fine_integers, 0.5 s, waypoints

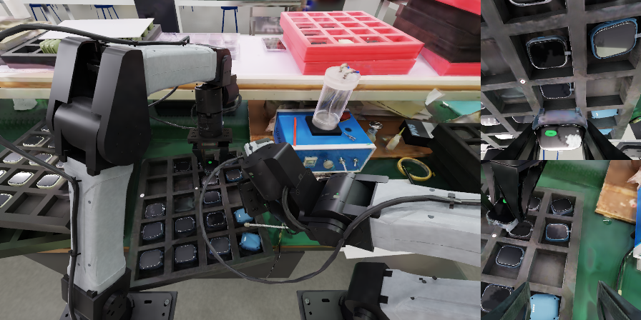R 226 -38 138, 74 27 -62, 37 -93 4, 55. L 301 65 116, -29 1 -96, 5 -100 -3, 37. Camera -62 2 516, 69 -2 -72, -1 -100 1
22577,-3786,13826,-26583,-5350,-13065,5539,30097,6469,11629,-30884,-862,4506,3713

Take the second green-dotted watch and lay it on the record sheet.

24157,271,14121,-26104,-4209,-14137,5642,30814,4713,12629,-31099,-4229,4219,3005
